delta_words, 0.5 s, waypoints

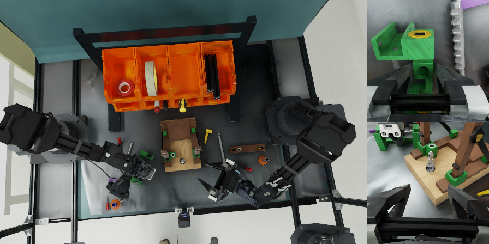R 76 944 23, -81 42 42, 47 2 88, 55. L -186 1029 47, 0 100 0, -90 0 43, 28. Camera 1043, 0 98 22, 100 0 0

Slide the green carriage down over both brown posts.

R left 10 up 83 near 28 tipnear 19 cw 4 tipleft 13 open 1 L right 28 up 101 near 17 tipaway 3 ccw 16 tipright 5 close 28
